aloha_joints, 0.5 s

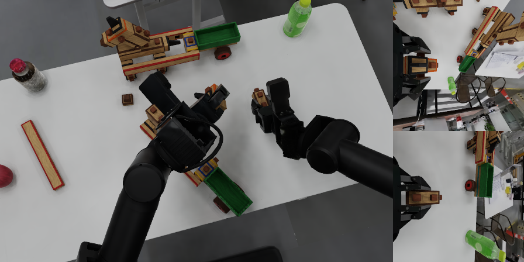R joints -39 -45 71 -87 -81 14 -38, 552 -226 55, 72 3 -69, 6 -100 2, 31. L joints -28 8 -32 -98 103 27 66, 527 -68 254, 57 -48 -67, 18 -72 67, 54. Camera 239 46 1045, 27 -7 -96, -25 -97 0
[-0.486, 0.135, -0.562, -1.718, 1.801, 0.464, 1.148, 0.50, -0.686, -0.783, 1.232, -1.511, -1.407, 0.247, -0.660, 0.29]

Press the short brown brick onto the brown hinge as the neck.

[-0.486, 0.135, -0.562, -1.718, 1.801, 0.464, 1.148, 0.12, -0.632, -0.875, 1.311, -1.728, -1.101, 0.102, -0.763, 0.00]
